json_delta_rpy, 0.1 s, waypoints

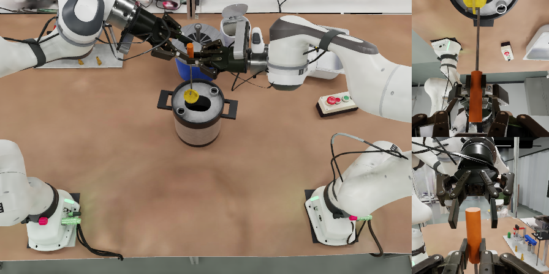R 338 -5 470, 17 98 -14, 99 -17 0, 19. L 340 9 507, -15 -83 -53, 99 -17 -1, 50. Camera -288 -23 1250, 42 -2 -91, -2 -100 2

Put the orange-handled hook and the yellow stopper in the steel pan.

{"right": {"position": {"x": -0.3, "y": 0.0, "z": 0.1}, "rotation": {"roll": -0.1, "pitch": 0.2, "yaw": -0.1}, "grip": 0.00}, "left": {"position": {"x": 0.2, "y": 2.1, "z": 0.9}, "rotation": {"roll": -0.3, "pitch": -0.1, "yaw": 0.0}, "grip": 0.58}}
